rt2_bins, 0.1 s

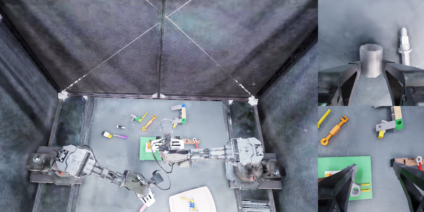R 132 -53 149, 64 -8 -77, 1 -99 10, 59. L -128 77 19, 1 3 -100, -78 -62 -2, 30. Camera -214 17 1256, 43 -1 -90, 2 -100 3

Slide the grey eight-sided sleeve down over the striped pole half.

0 128 128 128 128 128 128 0 128 128 135 128 128 128 255
